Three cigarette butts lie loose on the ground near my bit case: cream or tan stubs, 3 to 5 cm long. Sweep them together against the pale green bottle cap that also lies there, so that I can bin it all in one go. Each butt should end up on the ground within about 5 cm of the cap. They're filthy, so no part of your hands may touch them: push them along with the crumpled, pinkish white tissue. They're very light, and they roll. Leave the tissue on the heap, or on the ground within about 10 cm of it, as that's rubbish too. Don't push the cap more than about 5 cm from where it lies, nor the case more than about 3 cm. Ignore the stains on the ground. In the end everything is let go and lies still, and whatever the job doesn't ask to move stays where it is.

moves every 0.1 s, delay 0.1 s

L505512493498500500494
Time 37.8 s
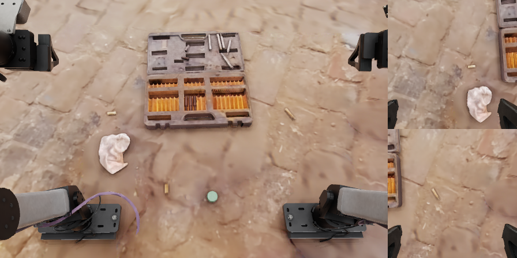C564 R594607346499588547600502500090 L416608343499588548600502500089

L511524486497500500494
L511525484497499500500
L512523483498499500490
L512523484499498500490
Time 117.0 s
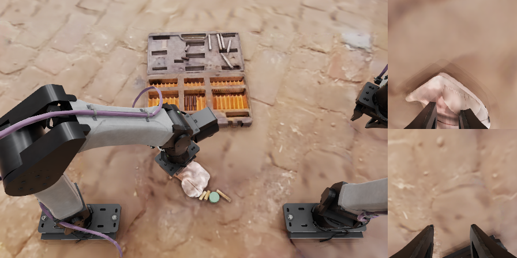C564 R606646330498600499583501444032 L490678309499600500570500571018

hold
hold
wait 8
L500500500500500500514
L500500500500500500514
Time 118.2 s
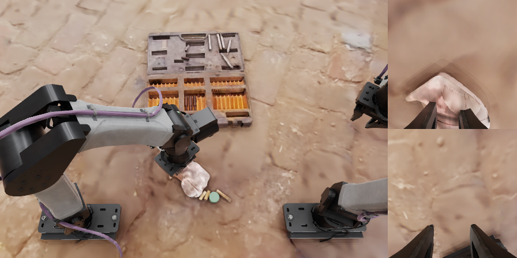C564 R606646330498600499583501444032 L490678309499600500570501571020

L500500500500500500509
L500500500
hold
hold
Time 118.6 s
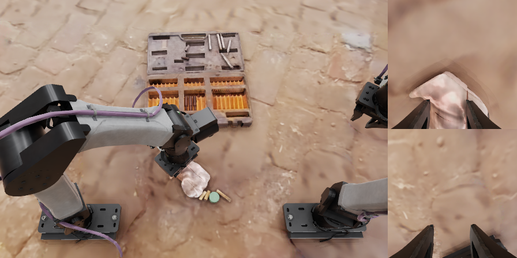C564 R606646330498600499583501444032 L490678309499600500570501571031

L500493500
L500486500
L501480501
L503475502
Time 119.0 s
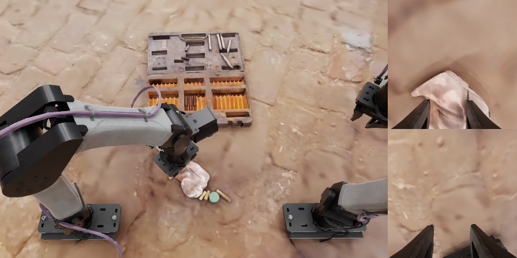C564 R606646330498600499583501444032 L490677308498600500570501571031

L504481503
L503488502
L501495501
L502496502
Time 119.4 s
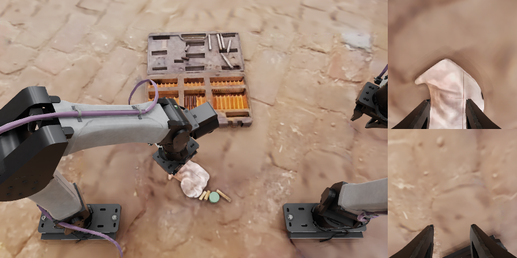C564 R606646330498600499583501444032 L490673309499600500570501571031

L504496502
L504496503
L504497503
L503498502
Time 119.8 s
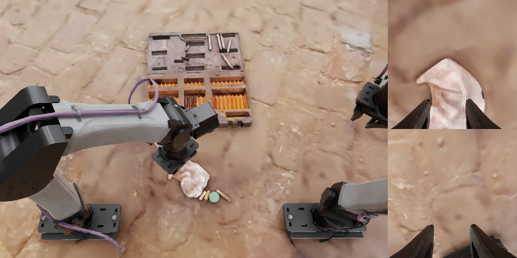C564 R606646330498600499583501444032 L490672309499600500570501571031

hold
hold
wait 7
L499485501
L498469503
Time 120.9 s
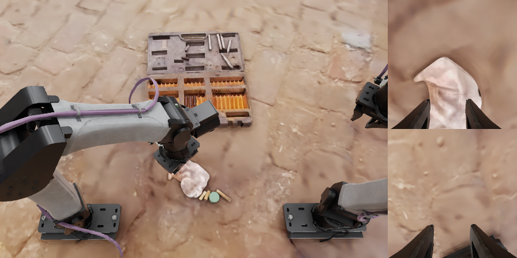C564 R606646330498600499583501444032 L490671309499600500570500571031

L491452509
L482443513
L473444515
L469450514498501504500
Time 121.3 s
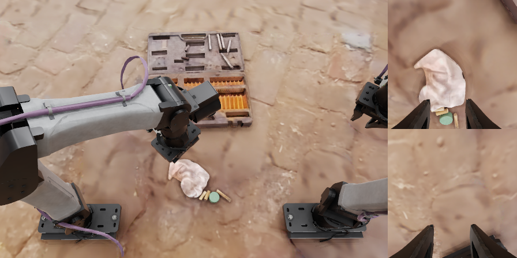C564 R606646330498600499583501444032 L491657313503600502569496572031

L475470505497502505500
L482486499497502505500
L488498495497502504500
L492499497498501502500
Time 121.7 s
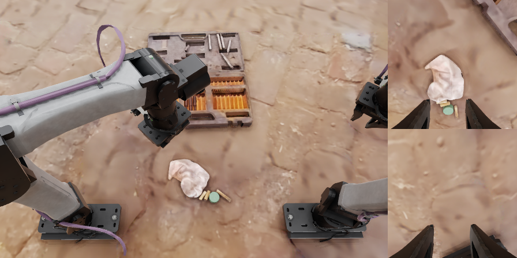C564 R606646330498600499583501444032 L485647316500600501570499572031

L495499499
L497499500
L498499500
hold
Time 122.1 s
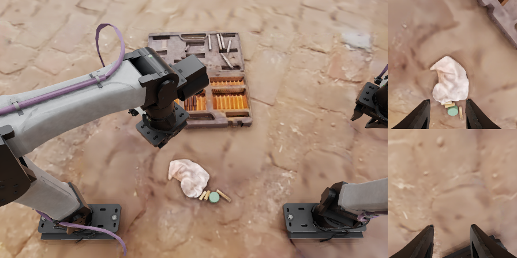C564 R606646330498600499583501444032 L484647316499600500570501571031

hold
hold
hold
hold
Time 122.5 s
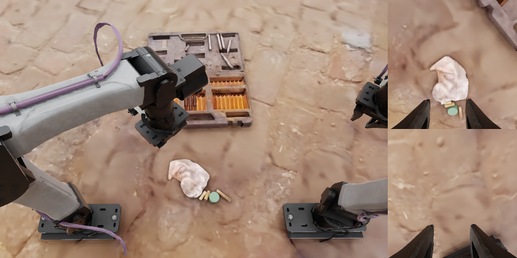C564 R606646330498600499583501444032 L484646316499600500570500571031

hold
hold
hold
hold
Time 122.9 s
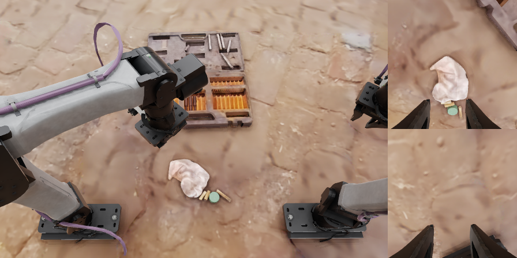C564 R606646330498600499583501444032 L484646316499600500570500571031

hold
hold
hold
hold
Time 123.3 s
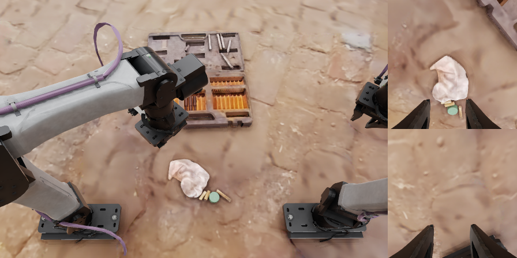C564 R606646330498600499583501444032 L484646316499600500570500571031

hold
hold
hold
hold
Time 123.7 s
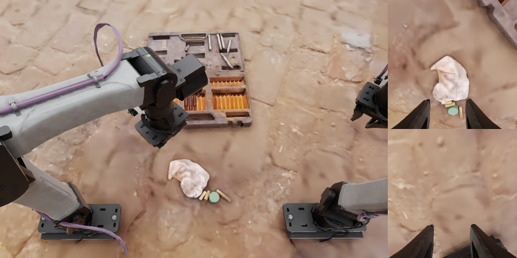C564 R606646330498600499583501444032 L484646316499600500570501571031

done
